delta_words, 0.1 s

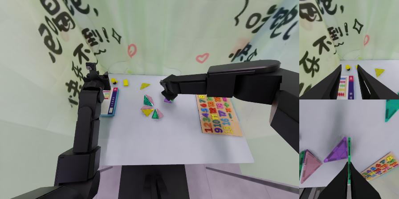R 145 558 321, 24 97 -7, 84 -17 52, 4. L -242 351 354, -8 20 98, 99 15 5, 40. Base. Camera 627, -1 87 50, 100 1 0

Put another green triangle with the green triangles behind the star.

R right 3 up 18 tipaway 0 close 4 L right 0 tipaway 0 close 1 B500500500
